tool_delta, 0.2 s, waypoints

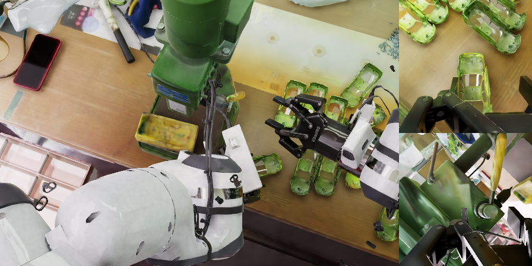R 162 866 316, -79 28 55, -21 72 -66, 53. L 134 1005 213, 65 73 23, 33 0 -94, 76. Camera 1097, 0 96 29, 100 0 0

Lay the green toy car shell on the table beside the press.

R500500500500500500499 L505525459500500500499
